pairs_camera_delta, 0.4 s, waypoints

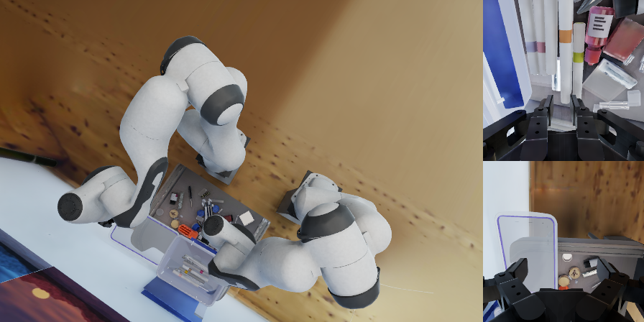R -420 164 1021, 0 16 99, 49 -86 13, 85. L -39 364 1169, 15 50 85, 50 -78 37, 22. Camera 1259, 0 -16 -99

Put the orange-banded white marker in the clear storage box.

R: position x=+0 y=+0 z=+0 rotation rx=-0.1 ry=+0.0 rz=+0.1 grip=+1 | L: position x=-3 y=-3 z=+8 rotation rx=+1.2 ry=+0.3 rz=-0.1 grip=-1
